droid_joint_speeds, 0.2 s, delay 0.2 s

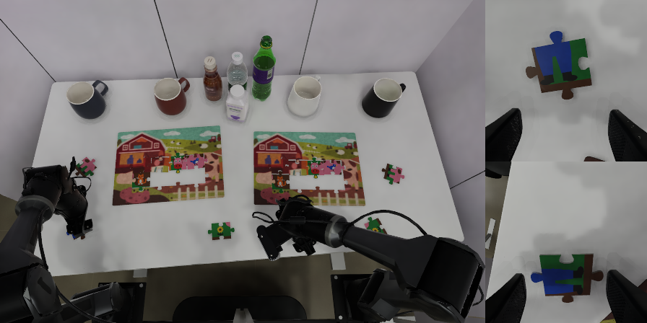R joints 52 89 -44 -12 56 -56, 157 -148 32, 5 -15 -99, 90 43 -2, 60. L joints 16 82 -45 9 60 -100, 203 394 49, -9 11 -99, 94 34 -5, 66. Camera 11 -3 848, 39 -2 -92, -3 -100 1

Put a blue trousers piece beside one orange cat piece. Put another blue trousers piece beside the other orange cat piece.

[0.00, 0.00, 0.00, 0.00, 0.01, 0.00, 0.39, 0.00, 0.03, 0.03, 0.00, -0.07, 0.02, 0.33]
